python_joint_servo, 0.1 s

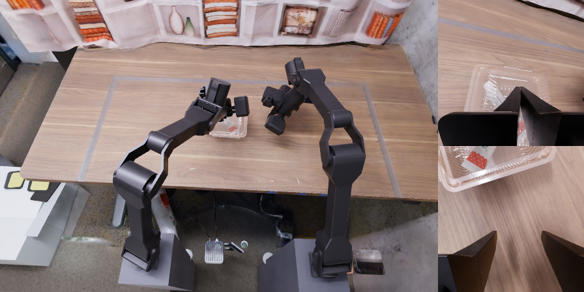R joints 9 130 111 -62 -20 -59, 464 -120 57, 10 36 -93, 94 -35 -3, 51. L joints -25 109 73 -4 -6 -28, 479 43 103, 73 -23 -64, -4 -95 30, 0. Camera -90 43 826, 49 2 -87, 4 -100 0
right.servo_j([0.149, 2.265, 1.939, -1.076, -0.354, -1.026])
right.gripper.move(0.051)
left.servo_j([-0.437, 1.903, 1.276, -0.078, -0.099, -0.485])
left.gripper.move(0.000)

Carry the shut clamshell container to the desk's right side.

right.servo_j([0.152, 2.268, 1.941, -1.076, -0.351, -1.079])
left.servo_j([-0.416, 1.866, 1.250, -0.080, -0.077, -0.454])
